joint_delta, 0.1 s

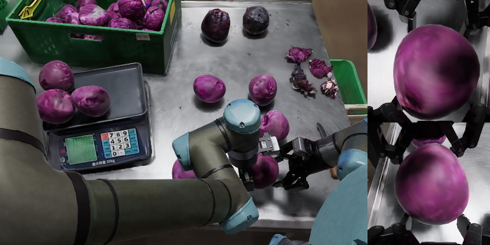R joints 58 -95 141 -117 -60 55, 351 -207 67, 1 58 -81, 100 -2 0, 70. L joints 26 -75 119 -142 -93 -162, 343 -117 73, 2 -16 -99, -99 -15 0, 81. Camera -6 15 859, 55 6 -83, 6 -100 -3

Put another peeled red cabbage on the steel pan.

R520501493500509519499 L511490501503498510499
